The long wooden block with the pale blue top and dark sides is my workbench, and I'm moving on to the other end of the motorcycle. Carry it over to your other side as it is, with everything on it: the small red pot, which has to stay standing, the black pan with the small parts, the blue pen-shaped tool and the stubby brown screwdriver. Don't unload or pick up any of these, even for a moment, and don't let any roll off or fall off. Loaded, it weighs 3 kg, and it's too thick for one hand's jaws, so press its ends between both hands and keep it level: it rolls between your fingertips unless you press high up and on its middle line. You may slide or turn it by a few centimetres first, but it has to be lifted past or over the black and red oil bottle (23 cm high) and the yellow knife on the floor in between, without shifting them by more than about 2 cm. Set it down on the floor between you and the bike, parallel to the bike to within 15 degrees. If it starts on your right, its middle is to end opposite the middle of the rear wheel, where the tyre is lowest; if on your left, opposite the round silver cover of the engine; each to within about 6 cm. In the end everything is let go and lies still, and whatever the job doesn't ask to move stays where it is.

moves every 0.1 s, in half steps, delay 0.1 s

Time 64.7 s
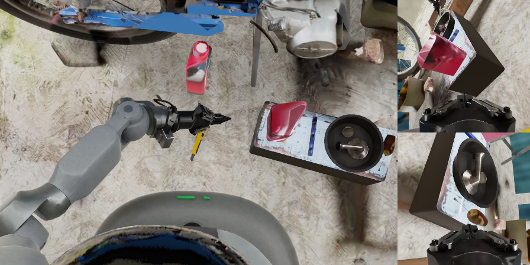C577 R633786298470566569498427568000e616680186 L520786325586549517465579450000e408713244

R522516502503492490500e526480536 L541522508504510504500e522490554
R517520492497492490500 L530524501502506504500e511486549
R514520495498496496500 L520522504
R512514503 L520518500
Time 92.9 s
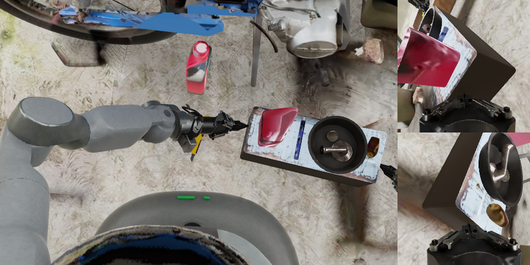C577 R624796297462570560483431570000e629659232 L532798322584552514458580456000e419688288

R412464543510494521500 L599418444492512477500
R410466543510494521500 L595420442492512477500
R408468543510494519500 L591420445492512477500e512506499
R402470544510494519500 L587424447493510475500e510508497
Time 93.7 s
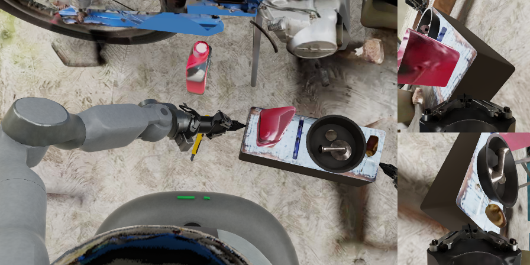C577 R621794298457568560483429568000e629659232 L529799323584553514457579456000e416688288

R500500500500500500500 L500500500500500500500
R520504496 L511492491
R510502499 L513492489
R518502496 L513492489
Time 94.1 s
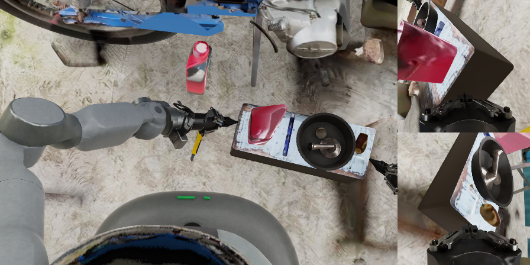C577 R617793300455566560484428567000e629659232 L525801326582555516456578456000e415687288

R514502495 L513492489
R512502495 L513492489
R512502495 L513492489
R525498491498500498540 L499486494496502498540
R539494490498498500540 L486482499494500501540
R548492497498496498540 L485474510494498501540
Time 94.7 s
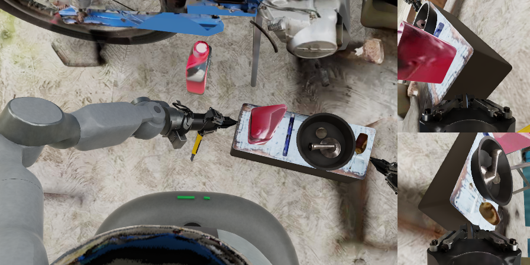C577 R618792300454565560485428567017e629659233 L523800325582556515455577455016e414686288

R543494504496496496540 L492468517496498502540
R528492517498498498540 L500468522496498502540
R516492522498498498540 L508470521496498502540
R506494521498498498530 L514476517496498504530
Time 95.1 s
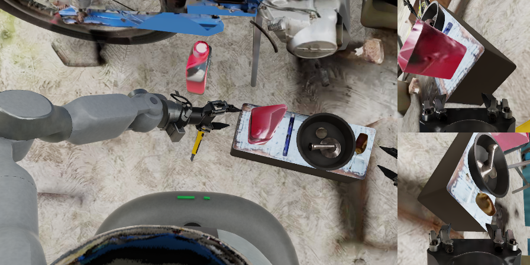C577 R623791302451566557484429568072e628660234 L523795328581557513455575452074e411682290

R502494522498498498517 L516478515496498504516
R500498516498498498507 L517482510498498502506
R499498514 L515488509498498502500
R505500506498498498500 L509494505
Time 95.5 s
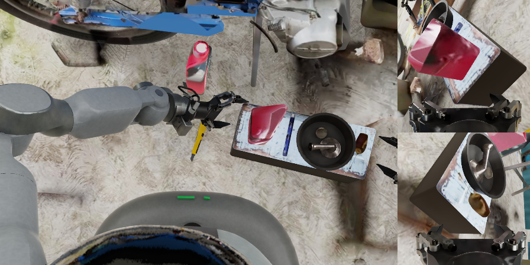C577 R621790306450566555483430569095e628660236 L526791330579559513453573450096e412680292

R502500504e497496512 L509494507
R505500506 L507496505498498502500
R504502500 L507496505
R504504498 L507496505
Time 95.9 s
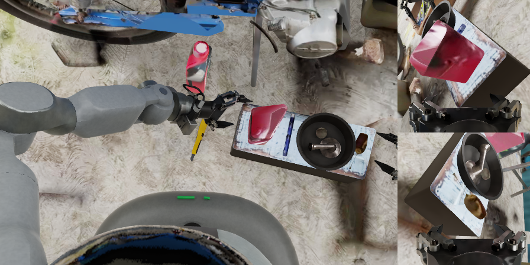C577 R619789308449566555482430569095e627659238 L528790330579560512453572449096e413680292

R504502500 L506498503
R504502500 L504498504
R506500499 L504498504
R510502497
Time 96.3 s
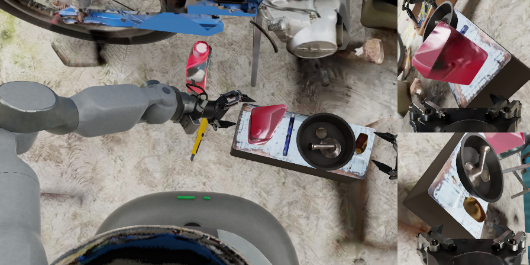C577 R617789309449566554482430569095e627659238 L530790330579560512453572449096e414680293

R514500497 L498500504
R516502494 L494500505
R516502494 L494500505
R516502494 L496500504
R516502494 L496502502
R516502496 L496502502
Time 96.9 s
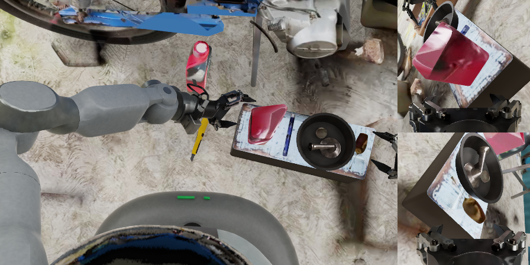C577 R617789309449566554482430569095e627659238 L531789330579560512453572449096e414680293

R512500497 L496502504
R508502495 L496502504
R506500497 L496500502
R506500497 L496502502
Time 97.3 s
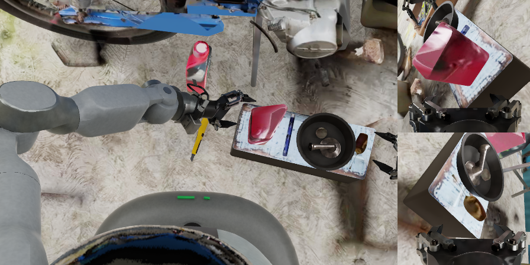C577 R618789309449567554482430569095e628659238 L531789330579560512453572449096e414680293

R506500497 L496502502
R504500498 L496502504
R504500498 L496500504
R504500498 L496502502
R506502497 L496502502
R506502497 L496502504
R504500500 L496500504
L496500502
L496502502
L496502502
L496502504
R498502500 L489502507
R494502503 L483502510500498502500
R490502503 L479504510
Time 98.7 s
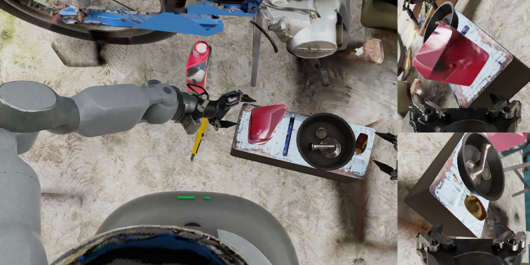C577 R618790308450567554482430569095e628659238 L530789330579560512453572449096e414680293

R492500503500498502500 L485502508
R492502503 L489504507500498504500
R494506505 L489506511
R494506503 L491506511
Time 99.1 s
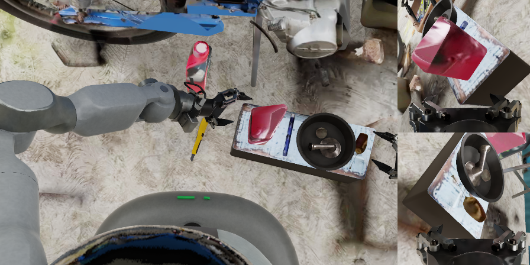C577 R617790309449567554481430569095e627659238 L528790332578561514453571449096e413679293

R496504502 L493506507
L494504503
L496502500
L496502500
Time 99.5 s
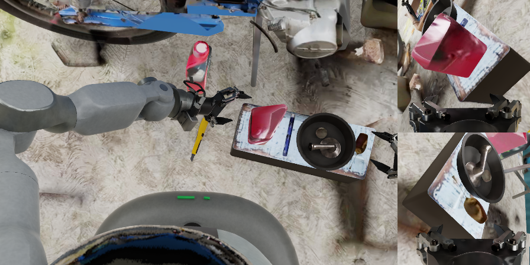C577 R616790309449567554481430569096e627659239 L528790333578562514453571449096e414679293

L496502502
L496502500
L496504500
L496504500
L496502500
L494502503
L494504503
L496504500
L494502503
R494500503 L506504497
R490500505 L514506495
R488500503 L512506495
R492498503 L502506500
R494498503 L498504504
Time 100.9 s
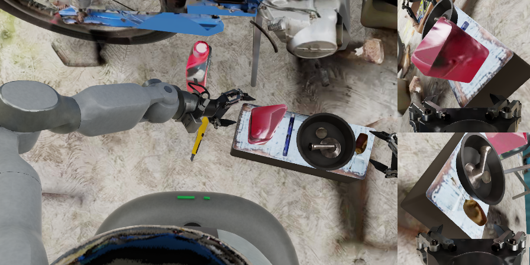C577 R615791310449567554482430569096e627660239 L530790331578561513452571449096e415680293

L500504502
L498504502
R496498502 L500502500
R490498503500500502500 L504500500
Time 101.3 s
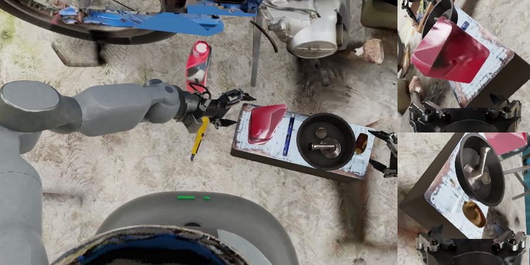C577 R614791310449567554482430569096e627659239 L531791331578562514452571449096e416680293

R486498503 L510496495500500498500
R482498506 L513496493
R480498504 L511496493
R482496504 L509496493
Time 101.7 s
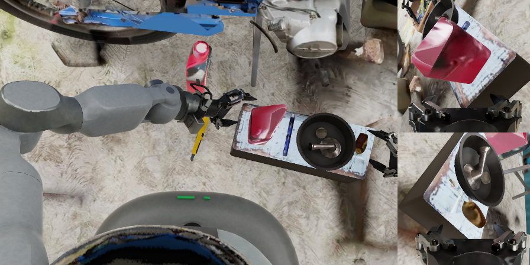C577 R614791310449567554481430569096e627659239 L531791331577562514453572449097e416680293

R482496504e495502513 L509496493
R482496504e495502513 L509496493
R482498504 L509496493
R482498504 L509496493
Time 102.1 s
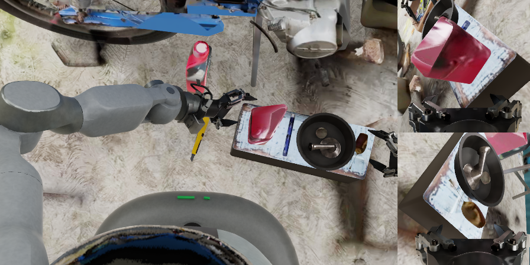C577 R614791310450567554481430569097e627658240 L532791331577562515453571449097e416680293

R482498504 L509496493
R482498504 L509496493
R482498504 L507496493
R482498504 L507496493
R482498504 L507496493
R484498504 L507496493
R484498504 L507496493
R482498504 L507496493
R475496507501498506500 L519490488498504496500
R465496510501496508500 L530484481497504494500
R455492513503496510500 L540478476497504492500
R445490516503496512500 L549474471497506490500
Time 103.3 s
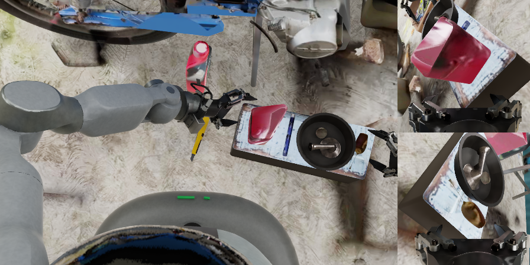C577 R614790310449567554481430569098e627658240 L532791331577562514452571449097e416680293

R438488520503496514500 L557466468497506488500
R432486523504496516500 L565460463497506486500
R430484525504496516500 L569456465497508486500
R430480527504496516500 L573452465496508484500
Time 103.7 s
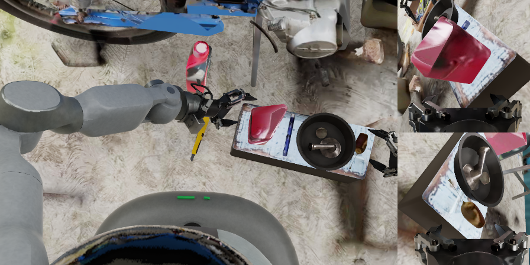C577 R614790311449567554481430569099e627658240 L532791331577562514452571449097e416680293

R431478529506498516500 L573448465496508484500
R431474529506498516500 L575442466496508482500
R431470529506496516500 L575438466496510480500
R433466531506496518500e496494517 L575434466496510480500
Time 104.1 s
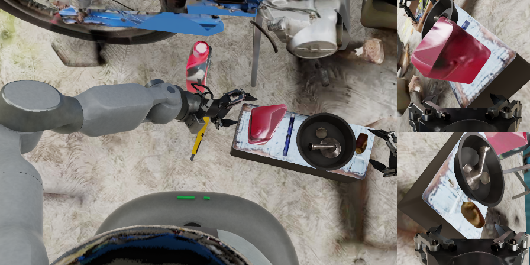C577 R614790311450567554481430569099e627658240 L532791331577562514452571449097e416680293

R433462531506498518500e498492516 L573432467496510478500
R429460531506498518500 L571430471496510478500
R425460534508498517500 L567430471496510478500
R500500500500500500500 L500500500500500500500
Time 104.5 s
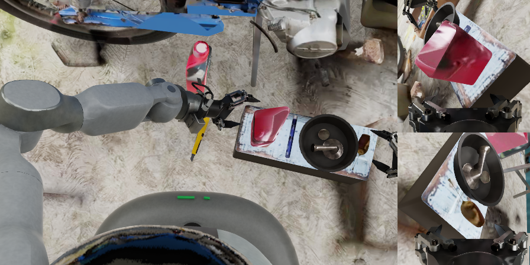C577 R616790310451569554480431570099e627657240 L534788329579560511452572449097e416680293

R500500500 L500500500500500500500
R499504506 L516500496
R499504506 L516500496
R496502504 L521504494
